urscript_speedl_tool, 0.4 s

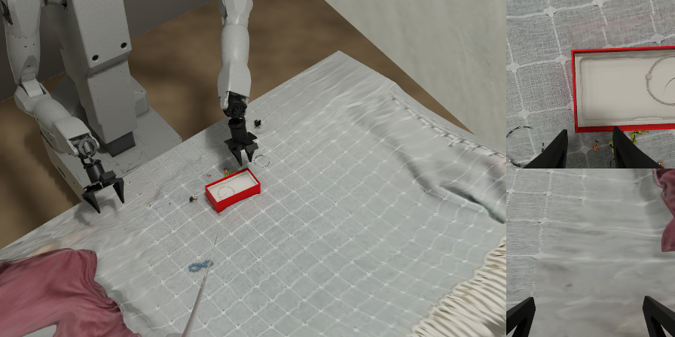R -486 1696 1319, 40 63 -67, -77 -17 -62, 89. L -29 1699 1523, 18 92 -35, -88 -1 -47, 36. Base. Camera 1817, 0 75 66, 100 0 0

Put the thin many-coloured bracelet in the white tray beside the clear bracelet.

speedl(in_tool([0.000, 0.000, 0.000, 0.00, 0.00, 0.00]), a=5) # right
rq_move(3) # right
speedl(in_tool([-0.069, -0.085, 0.002, 0.05, -0.11, -0.16]), a=5) # left
rq_move(151) # left
set_base([0.000, 0.000, 0.000])
